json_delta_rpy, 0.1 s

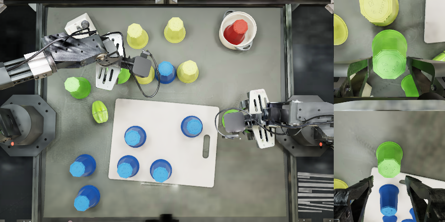R 15 -230 113, -3 22 -97, -99 -16 -1, 54. L 173 157 99, 1 -1 -100, -98 19 -1, 50. Camera 2 1 850, 5 -1 -100, 0 -100 1

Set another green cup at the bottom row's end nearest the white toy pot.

{"right": {"position": {"x": 0.4, "y": -0.3, "z": -0.1}, "grip": 1.00}, "left": {"grip": 0.66}}
